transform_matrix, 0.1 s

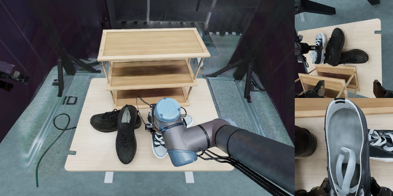R 391 -61 86, 22 0 -97, 1 -100 0, 73. L 371 367 439, 25 -48 -84, 14 88 -46, 87. Camera 73 2 761, 61 0 -79, 0 -100 0
right matrix: 0.975 0.011 0.223 0.391 0.011 -1.000 -0.002 -0.061 0.223 0.004 -0.975 0.086; gripper: 0.073
left matrix: -0.959 0.137 0.249 0.371 0.001 0.878 -0.478 0.367 -0.284 -0.458 -0.842 0.439; gripper: 0.087

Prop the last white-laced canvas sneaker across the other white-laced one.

right matrix: 0.977 0.010 0.214 0.389 0.010 -1.000 0.005 -0.059 0.214 -0.002 -0.977 0.064; gripper: 0.088
left matrix: -0.959 0.137 0.249 0.370 0.001 0.878 -0.479 0.367 -0.284 -0.459 -0.842 0.439; gripper: 0.088
